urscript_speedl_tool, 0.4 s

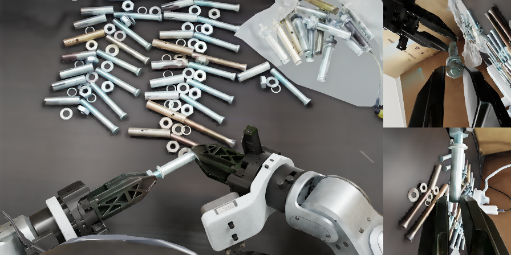R 12 669 184, -75 48 45, -22 -83 51, 10. L -53 663 154, 84 15 52, -38 85 37, 15. Camera 759, 0 95 31, 100 0 0

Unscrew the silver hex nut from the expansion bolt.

speedl(in_tool([0.001, 0.000, -0.001, 0.00, 0.00, 0.00]), a=5) # right
rq_move(255) # right
speedl(in_tool([0.001, 0.000, -0.006, 0.01, 0.02, -1.74]), a=5) # left
rq_move(255) # left
